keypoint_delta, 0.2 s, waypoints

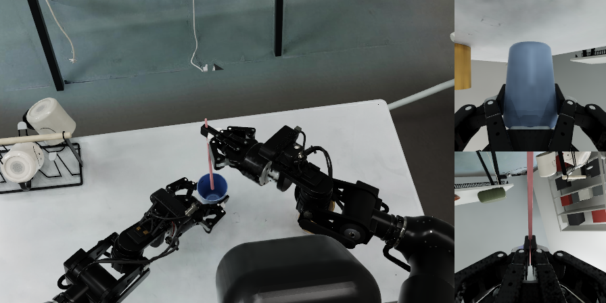R -42 961 548, -78 13 61, -62 -28 -73, 4. L -28 1131 489, 62 42 67, -73 0 68, 65. Camera 1231, 0 89 46, 100 0 0

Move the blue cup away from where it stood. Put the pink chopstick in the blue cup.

R501530496496499495502502502 L500500500514500487486500513
